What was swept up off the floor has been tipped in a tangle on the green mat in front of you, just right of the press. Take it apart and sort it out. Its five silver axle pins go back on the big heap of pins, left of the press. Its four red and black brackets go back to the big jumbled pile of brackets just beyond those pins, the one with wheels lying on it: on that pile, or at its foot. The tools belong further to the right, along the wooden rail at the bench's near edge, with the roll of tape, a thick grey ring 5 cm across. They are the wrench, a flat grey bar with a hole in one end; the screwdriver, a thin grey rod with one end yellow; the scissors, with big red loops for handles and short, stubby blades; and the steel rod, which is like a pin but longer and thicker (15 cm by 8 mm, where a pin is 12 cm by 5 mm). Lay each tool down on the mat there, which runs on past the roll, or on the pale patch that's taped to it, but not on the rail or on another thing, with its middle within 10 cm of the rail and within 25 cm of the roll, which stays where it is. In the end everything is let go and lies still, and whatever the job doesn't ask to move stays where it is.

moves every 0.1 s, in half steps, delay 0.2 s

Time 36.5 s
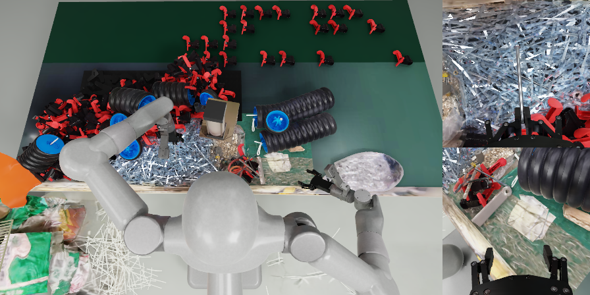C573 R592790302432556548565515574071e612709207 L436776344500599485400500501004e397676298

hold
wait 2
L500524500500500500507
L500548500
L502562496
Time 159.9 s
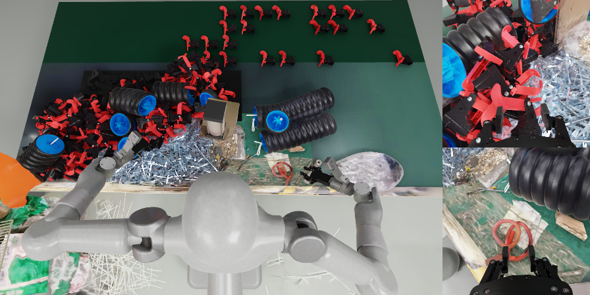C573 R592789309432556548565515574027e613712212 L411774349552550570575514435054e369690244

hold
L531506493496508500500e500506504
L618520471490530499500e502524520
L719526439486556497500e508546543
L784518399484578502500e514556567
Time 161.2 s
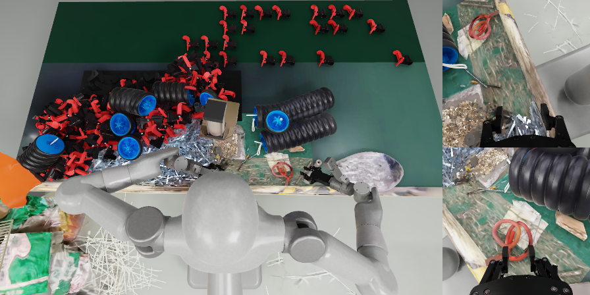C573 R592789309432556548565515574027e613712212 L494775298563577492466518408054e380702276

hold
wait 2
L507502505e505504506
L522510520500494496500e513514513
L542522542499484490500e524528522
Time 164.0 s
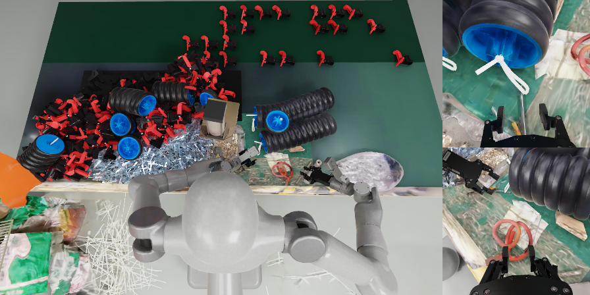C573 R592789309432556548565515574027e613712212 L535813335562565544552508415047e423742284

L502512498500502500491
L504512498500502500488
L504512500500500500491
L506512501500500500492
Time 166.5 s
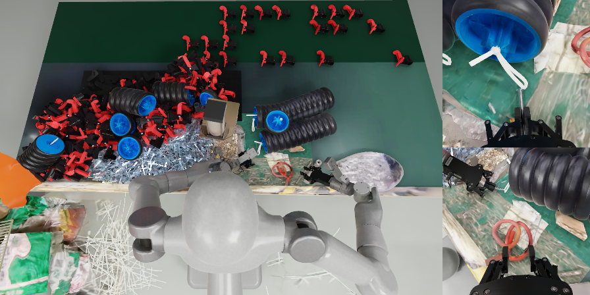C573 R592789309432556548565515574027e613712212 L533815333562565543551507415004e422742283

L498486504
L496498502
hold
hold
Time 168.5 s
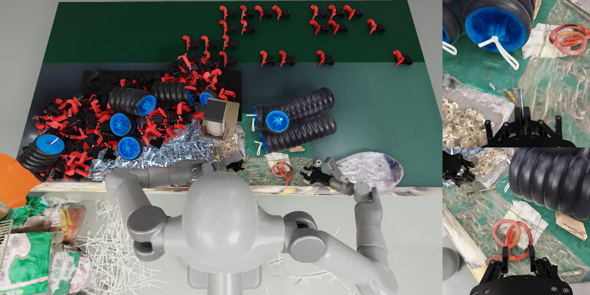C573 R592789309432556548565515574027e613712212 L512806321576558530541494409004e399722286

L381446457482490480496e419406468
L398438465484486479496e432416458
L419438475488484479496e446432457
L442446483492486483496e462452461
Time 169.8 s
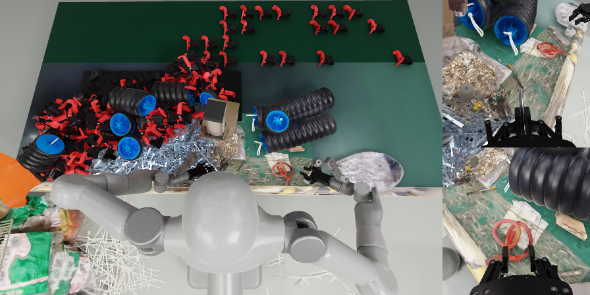C573 R592789309432556548565515574027e613712212 L483788312583545533548472417004e379698275

L325534643524504540496e481482468
L317520630520498538496e483484467
L365508585511496527496e488490477
L441500536503498512496e495496490
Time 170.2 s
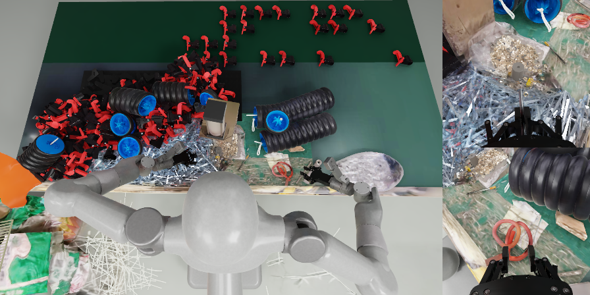C573 R592789309432556548565515574027e613712212 L449795338571560537548498412004e376696271

L489498509
hold
hold
hold
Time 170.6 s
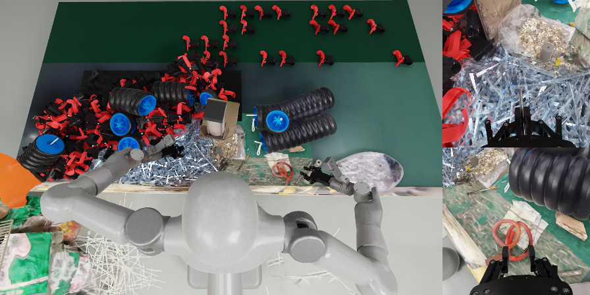C573 R592789309432556548565515574027e613712212 L445795341569562538549500413004e375696269

hold
L500510502500500500507
L500520500
L502520500
L502518500
L502518498
L502518498
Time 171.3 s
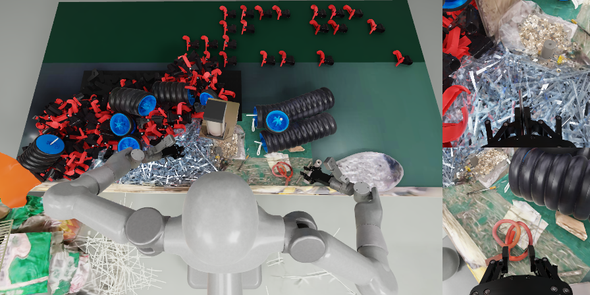C573 R592789309432556548565515574027e613712212 L445798341569562538549500413005e376697271

L502512498500500500516
L502506498500500500516
L502502498500500500512
hold
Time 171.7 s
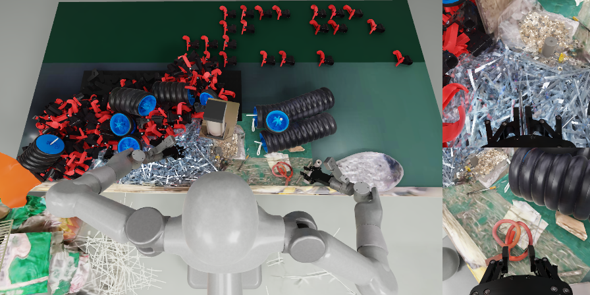C573 R592789309432556548565515574027e613712212 L445800341569562538549500413018e377698272

hold
hold
hold
L493488495
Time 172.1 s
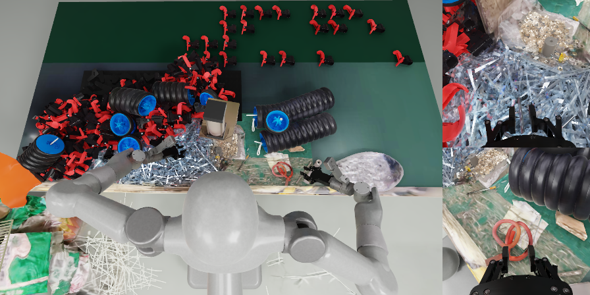C573 R592789309432556548565515574027e613712212 L445800341569562538549500413019e376697271

L485474491
L481454494
L485440495
L490428499
L490424503
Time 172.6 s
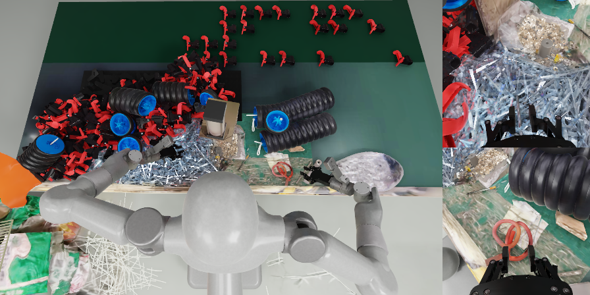C573 R592789309432556548565515574027e613712212 L442791338569562537548499412019e373693265

L494452505
L496482504
hold
hold
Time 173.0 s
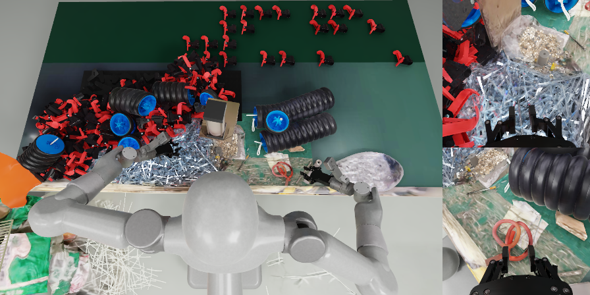C573 R592789309432556548565515574027e613712212 L441783339569562538548500413019e371690260

hold
R496502500e498504500
R488506501500498502500e498508502
R474512502500496504500e497514506
R460518504500494504500e495520511
R446522507498490504500e493526515
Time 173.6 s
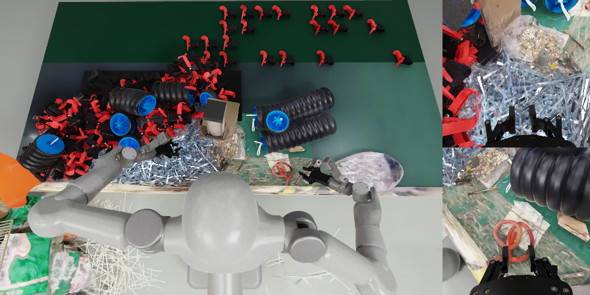C573 R588791309431555546563516576027e613714213 L441783339569562538549500413019e371690259

R433522510501486506500e492532521
R419522514501484508500e490538525
R409524513501482506500e489540531
R399520516503478506500e487542537
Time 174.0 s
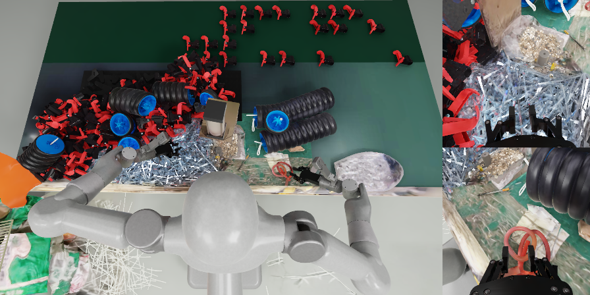C573 R574797310424553538555519581027e611721217 L441783339569562538549500413019e371690259

R385516519503474508500e486544545
R377510520505472506500e485544554
R375506520506468503500e484542560
R371502516508464503500e483540570
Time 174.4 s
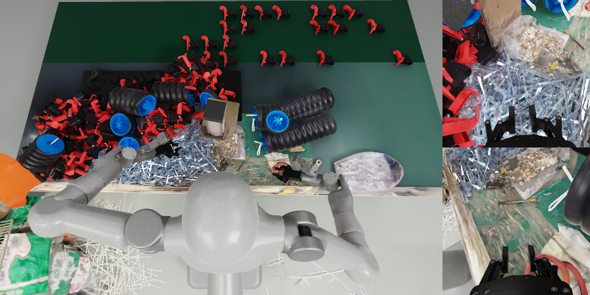C573 R550802311417550523537520591027e608729227 L441783339569562538549500413019e371690259

R371498514510460501500e481534578
R374494510512458497500e482528582
R382492509515458493500e480520586
R392490504517456490500e480512590
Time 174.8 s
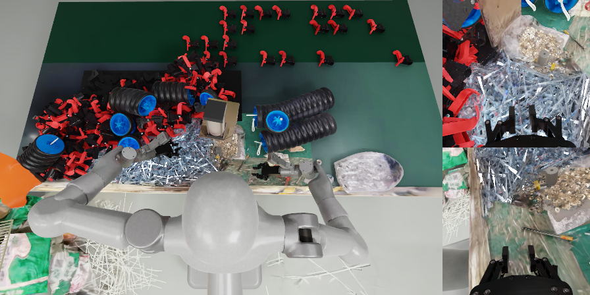C573 R524804311414551501510515598027e605735242 L441783339569562538549500413019e371690259

R406492501519454486500e479502596
R422496499523452484500e479494598
R438498502524452480500e479484596
R456502504524456476500e479476594
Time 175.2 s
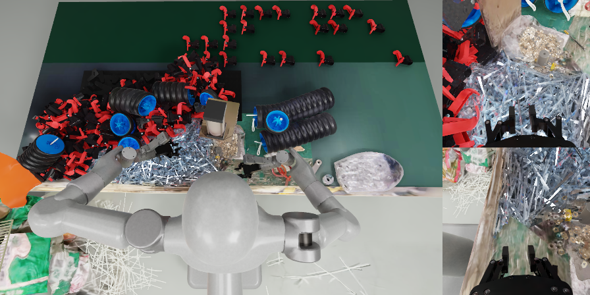C573 R508804309422560482481504598027e601735257 L441783339569562538549500413019e371690259

R475504510526458475500e478466590
R492510517526458473500e480460586
R506510526527460471500e480454582
R523510532527464469500e481448574
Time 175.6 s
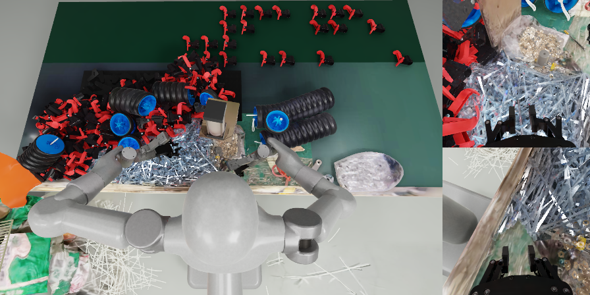C573 R503808309445579472448495585027e597729277 L441783339569562538549500413019e371690259

R534508537527468469500e484446564
R542506542525470469500e483446558
R547502546523474472500e485446550
R549498550522478474500e486448542
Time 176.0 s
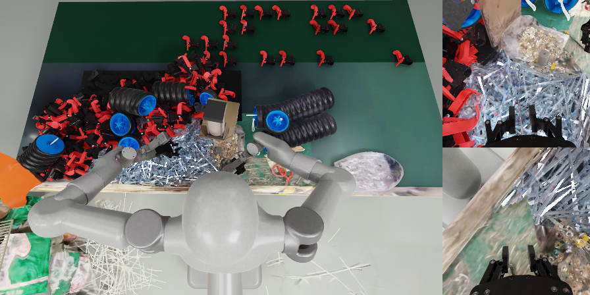C573 R511811316470593477429495570027e593719289 L441783339569562538549500413019e371690259

R547496548520482476500e489452533
R542494542518486478500e491460527
R535494535514488483500e492466521
R527494526509490489500e495474515
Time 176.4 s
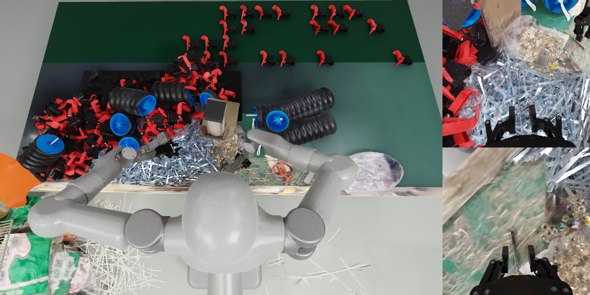C573 R520811324489598487421499561027e591711296 L441783339569562538549500413019e371690259

R516494517505494493500e497484508
R507496509e498494504
hold
hold
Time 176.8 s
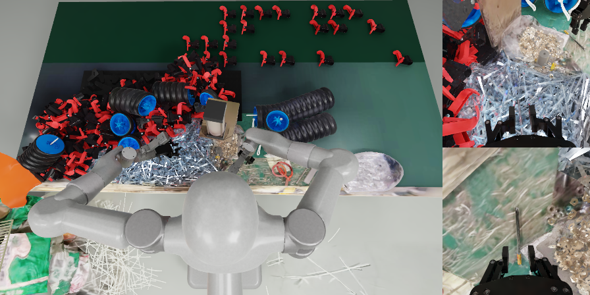C573 R523810327493599490418500558027e590708298 L441783339569562538549500413019e371690259

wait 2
R500512500
R498524498
R498532496
R498526496
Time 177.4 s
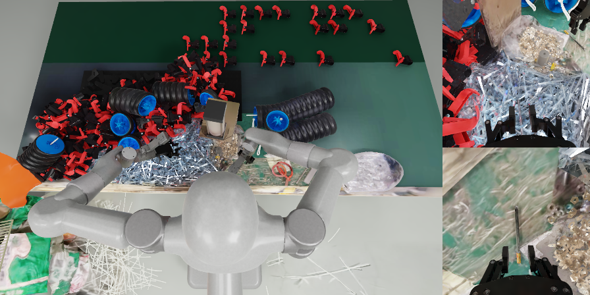C573 R523812327493599490418500558027e589708298 L441783339569562538549500413019e371690259

R498526496
R496530496e487504507
R497520494e491498507
R500512500
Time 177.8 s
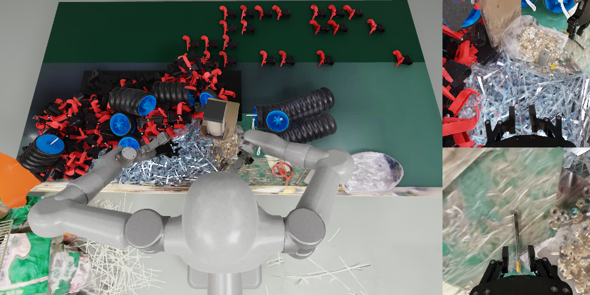C573 R522818326493599490418500558027e587710298 L441783339569562538549500413019e371690259

R498514502
R500514498500502500484
R500510496500500500484
R500506498500500500486
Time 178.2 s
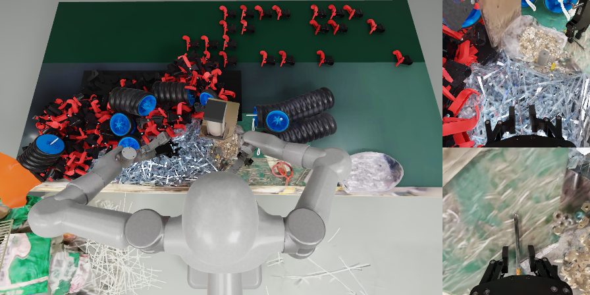C573 R522820326493599490419500558022e586711299 L441783339569562538549500413019e371690259

R500504498498500500495
R500506500
R500506498
R498504496500500502492
